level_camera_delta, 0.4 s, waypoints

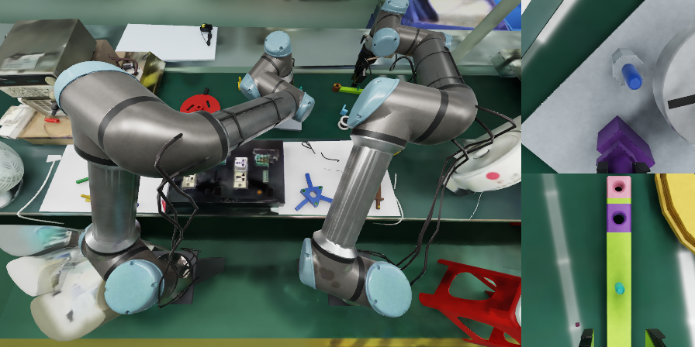R 445 694 759, 0 100 0, -17 0 -99, 41. L 112 669 598, 21 96 17, -64 0 77, 21. Camera 753, 0 93 38, 100 0 0

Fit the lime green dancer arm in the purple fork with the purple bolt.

R500500500500500500499 L499479499500500500479
